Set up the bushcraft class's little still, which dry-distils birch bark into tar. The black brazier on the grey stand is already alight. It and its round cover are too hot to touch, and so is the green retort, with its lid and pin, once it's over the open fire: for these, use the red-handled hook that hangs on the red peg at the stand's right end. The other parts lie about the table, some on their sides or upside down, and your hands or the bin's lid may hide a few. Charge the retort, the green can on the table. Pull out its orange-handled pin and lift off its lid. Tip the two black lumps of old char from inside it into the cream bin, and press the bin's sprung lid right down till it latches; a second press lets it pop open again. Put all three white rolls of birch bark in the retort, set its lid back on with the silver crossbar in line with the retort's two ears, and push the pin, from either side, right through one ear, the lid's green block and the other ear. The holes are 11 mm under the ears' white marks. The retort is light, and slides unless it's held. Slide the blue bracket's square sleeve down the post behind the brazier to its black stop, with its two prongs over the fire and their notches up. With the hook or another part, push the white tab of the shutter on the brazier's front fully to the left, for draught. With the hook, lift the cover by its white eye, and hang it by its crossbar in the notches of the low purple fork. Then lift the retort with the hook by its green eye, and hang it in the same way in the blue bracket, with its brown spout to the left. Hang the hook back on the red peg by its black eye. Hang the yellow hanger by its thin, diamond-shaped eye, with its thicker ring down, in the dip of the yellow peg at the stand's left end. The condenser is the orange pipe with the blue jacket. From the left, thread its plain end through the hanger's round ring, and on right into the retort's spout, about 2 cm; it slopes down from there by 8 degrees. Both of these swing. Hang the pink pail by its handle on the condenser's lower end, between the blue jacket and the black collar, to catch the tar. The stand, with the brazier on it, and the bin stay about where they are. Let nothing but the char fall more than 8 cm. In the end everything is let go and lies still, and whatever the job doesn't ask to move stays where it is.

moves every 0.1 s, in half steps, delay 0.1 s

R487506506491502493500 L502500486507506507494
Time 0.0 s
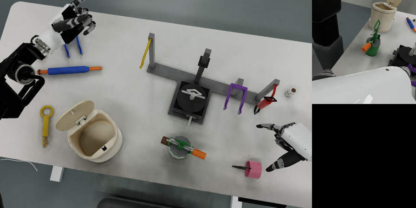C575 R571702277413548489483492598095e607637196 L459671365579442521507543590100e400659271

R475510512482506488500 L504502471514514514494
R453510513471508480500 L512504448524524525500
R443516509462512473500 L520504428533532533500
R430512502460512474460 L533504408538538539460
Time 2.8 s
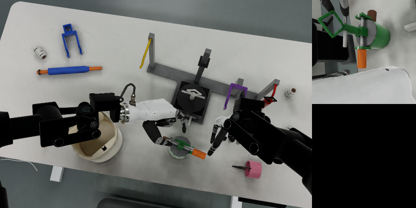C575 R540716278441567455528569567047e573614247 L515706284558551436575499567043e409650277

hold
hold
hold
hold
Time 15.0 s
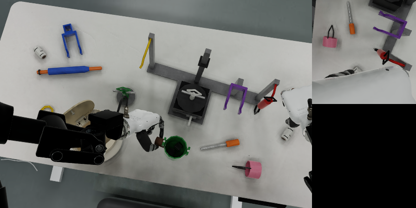C575 R583686296486599500495500600034e592603211 L499706279551570450537535586024e411623276

L424414467491494493490
L413426456481488493490
L408436453476484487490
L401460448465478483490
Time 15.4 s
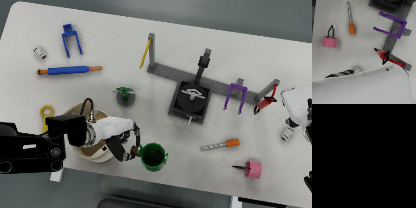C575 R583686296486599500495500600034e592603211 L483693270558560445534544583024e393616263

L397478445457470480490e380522370
L408498455450466477490e409532376
L424506467446464474490
L439510487442462476490
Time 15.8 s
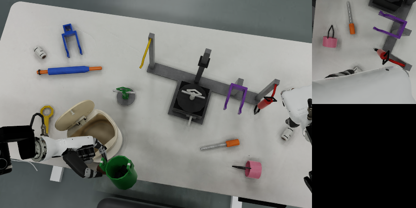C575 R583686296486599500495500600034e592603211 L464691260578528444526567569024e374619243

L454506503442462476490
L469490521444466476490
L480478531444466476490
L492480529452470479490
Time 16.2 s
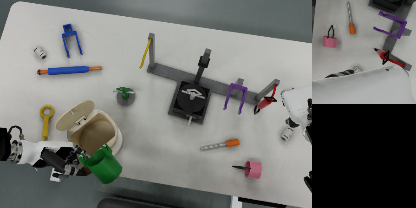C575 R583686296486599500495500600034e592603211 L458687264592490463526587542024e371622237

L497488521459472480490
L501494510461470480490
L503500506463470481490
L502500502463470479490
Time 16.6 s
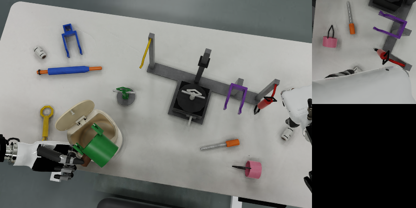C575 R583686296486599500495500600034e592603211 L458685268594468491533592523024e372623240

L504498501463470479490
L504502501459474480490
L505504503457478480490
L503510508457482482490
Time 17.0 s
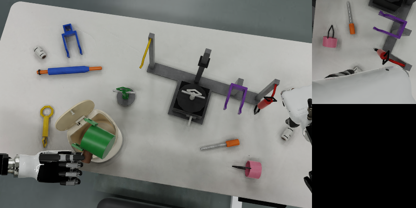C575 R583686296486599500495500600034e592603211 L459684270587456522544590504024e373625244

L503512508455484480490
L503512508455484480490
L503512506455484480490
L503508508458482478490e505528518
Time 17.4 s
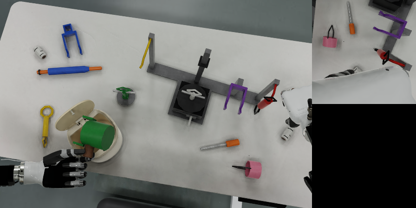C575 R583686296486599500495500600034e592603211 L459686273573456552560578481024e376630251

L505504507460482476490e502532512
L505490507473480466490
L507480507488478457490
L507484507490476457490
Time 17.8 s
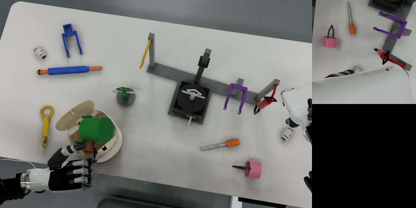C575 R583686296486599500495500600034e592603211 L460683276550449570581555482024e377640253

L509484507488476457490e487590470
L505486507491480465490
L501492506492484475490
L500496502496492486490
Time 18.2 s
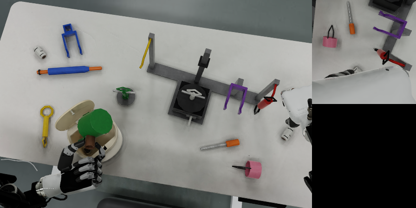C575 R583686296486599500495500600034e592603211 L461681278530445578593536490024e376651251

hold
hold
hold
hold
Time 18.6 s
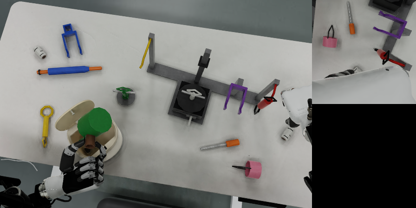C575 R583686296486599500495500600034e592603211 L461681278529445578593535490024e375651249

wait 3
L499506496501506510490
L497510494505512519490
L495516491509520535490
L494522487511526545490e475428469
L490520487513528549490e476426463
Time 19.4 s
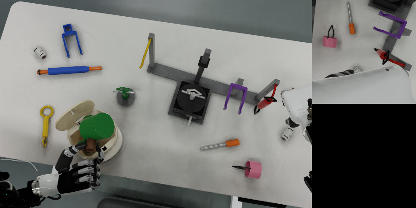C575 R583686296486599500495500600034e592603211 L461685275552451570581555479024e373644247

L488518490513528549490
L490504489532522538490
L495490491548520525490
L497490490550520521490
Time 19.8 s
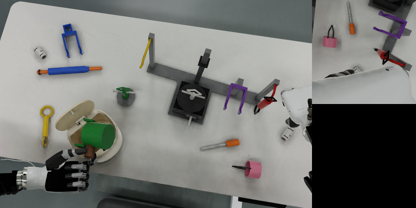C575 R583686296486599500495500600034e592603211 L460687271576456548557580482024e370633241

L497490490552520521490
L496490488552520523490
L496488488550520523490
L527480504552524525490
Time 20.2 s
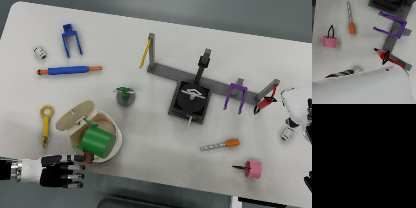C575 R583686296486599500495500600034e592603211 L460685268591460513539591510024e370629239

L560472519554528526490
L577468527557534528490
L581474526557536530490
L583484528559536528490
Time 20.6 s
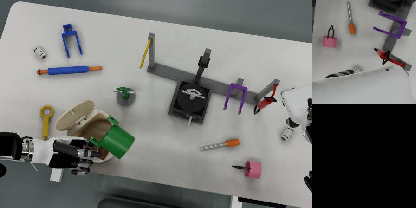C575 R583686296486599500495500600034e592603211 L473682273596480482525590536024e373629244

L583494528557536528490
L579512531557536528490
L576524533557536528490
L569546532555536530490
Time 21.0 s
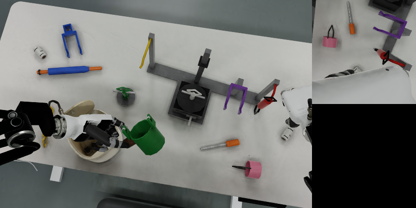C575 R583686296486599500495500600034e592603211 L488685280589515456520573565024e385631261

L566562533557536530490e601480580
L555588528555534530490e607480569
L547604529555534532490
L533608521545530528490
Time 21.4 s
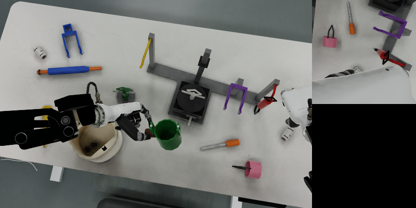C575 R583686296486599500495500600035e592603211 L500706288566557451526543586024e406631276

L523604517538526523490
L510584511527518516490e569510518
L505560503516512510490e554502512
L501528506509506505490
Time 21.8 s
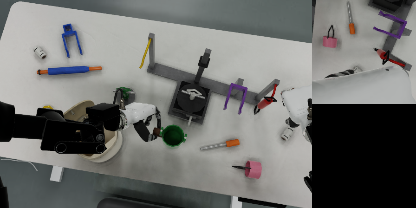C575 R583686296486599500495500600035e592603211 L502721290554571455532532589024e418633281

L502506502
L503498504
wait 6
L500512500
L500524500498500500490
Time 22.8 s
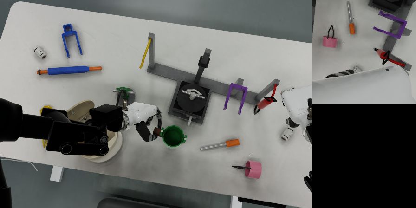C575 R583686296486599500495500600035e592603211 L503722291554572456533530589024e420634281

L499532496
L499532496
L499528496e516510502
L500526498e516506502
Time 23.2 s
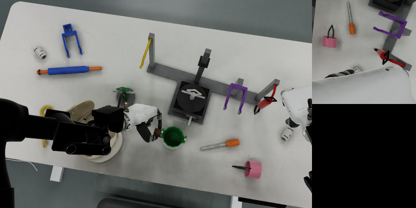C575 R583686296486599500495500600035e592603211 L503729290553572455533531589024e422637282

L500514498500500502527
L500504498498498502527
L498502498498498500513
hold
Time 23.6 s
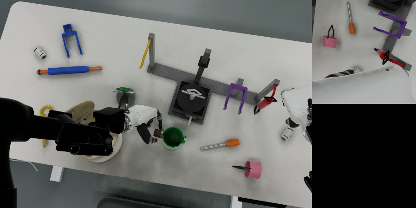C575 R583686296486599500495500600035e592603210 L503730290553572455532531589038e424637282

hold
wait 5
R506484499504494499500 L489486510
R510466499508486499500 L479470519
R527464504516472496506 L472454528
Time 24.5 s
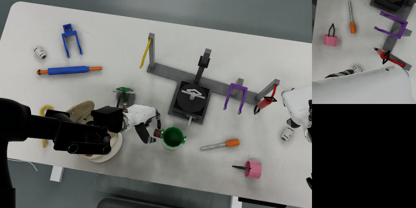C575 R584684296487599501490498599035e594605208 L500727292553572455532532589038e421635281

R542470508519458493506 L468448531
R549528505515456494500 L464426530504508501500
R551578505511458490500e522538523 L461406524507514505500
R548620483496466486500 L450394530507516505460
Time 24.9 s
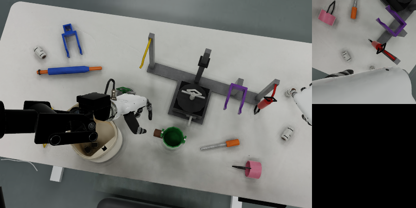C575 R593686299494599511456487589037e598611205 L492713296549574453537531587038e412624277

R541630474490472487500 L438392533505516505460
R530630469486474488500 L423400540503512506490
R525628466486474486500 L415410543501510506500
R517614465486478488500e512556541 L405422540497508505500
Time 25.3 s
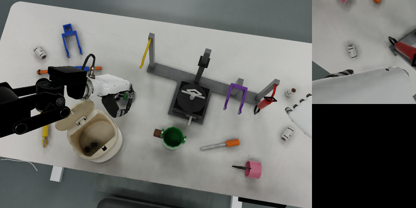C575 R600713295503600505436498577037e600619217 L475691303538575446547534582000e400613268

R511602464484482490500e514558524 L398428535494506503500
R518584459487490492500 L390438524488500500500
R508560471491492495500 L389442514481496495500
R500528488496494499500 L400452495478492489500
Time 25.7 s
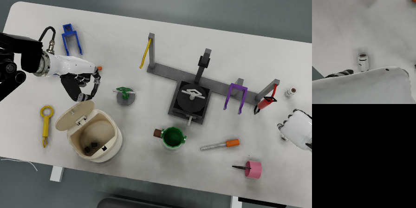C575 R602727289508600498430507571037e601627221 L452679305538568437549543576000e391611260

R499510496e510516486 L414456478478488485500
Re511514478 L456506478486492490500
R512508486 L496552488
R505504493 L518558473
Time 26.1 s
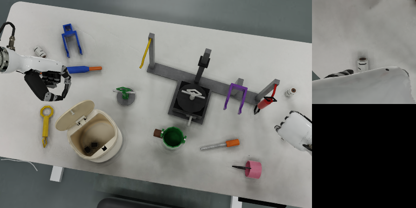C575 R602728288508600497429508570037e602629220 L446682301545561434548546575000e385613256

L524542468500500502500
R498496502 L534520459505500505500
Re508510483 L541506449507500509500
Re509512480 L545506447512500510500
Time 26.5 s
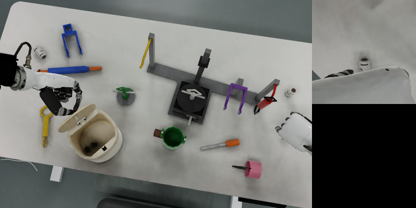C575 R601726291508600499429506570037e603629220 L452686294543565437545545577000e384613255

R508510485 L543516447512500510500
L539528450512502510500
R499498504 L536538454512502510500
R499498504 L531548461510502511500
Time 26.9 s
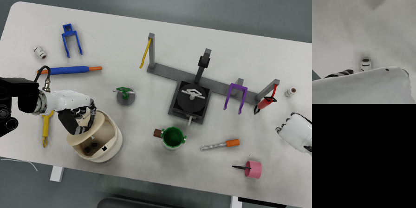C575 R602727289508600498429507570037e603630218 L460692285538574444541540582000e385612255

L525556464510502513500
Re506510487 L516556473510502513500
Re506510485 L511552478507502509500
R507506491 L504530487503502506500e527492520
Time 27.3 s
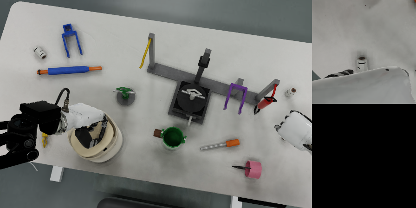C575 R602728288508600497429508570037e604631217 L464703280532581451539537585000e391611261

L499510492e517488508
R499496504 L500502498
R499496504
hold
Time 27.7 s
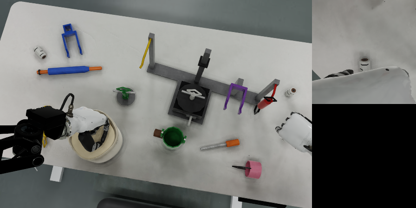C575 R602727289508600498429507570037e604631216 L465704280531581450539537584000e393611262

hold
hold
L500504500
L500506500
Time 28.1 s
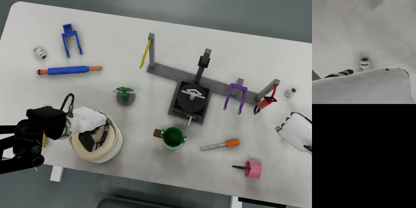C575 R602727289508600498429507570037e604631216 L465704280531581450539537584000e393611262

L500506500
L500506502
L500506502e513490504
L498508500e513488504
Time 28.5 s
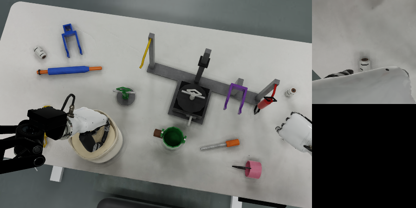C575 R602727289508600498429507570037e604631216 L465705280531581450539537584000e394610263

L500500500
L500500500500500500500
hold
hold
